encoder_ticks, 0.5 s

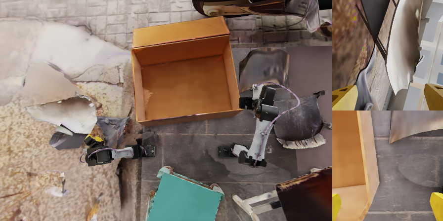R joints -13 79 97 -84 -5 -12, 276 -358 294, 43 0 -90, 0 -100 1, 94. L joints 99 113 23 53 61 -69, 93 639 27, 80 53 -29, 12 32 94, 70. Camera 13 11 1443, 18 8 -98, 1 -100 -8
1902,2941,3153,1095,1987,1912,94,3177,3329,2313,2655,2737,1260,70

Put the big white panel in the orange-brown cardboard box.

1902,2941,3153,1095,1987,1912,94,3096,3428,2359,2783,2668,1176,70
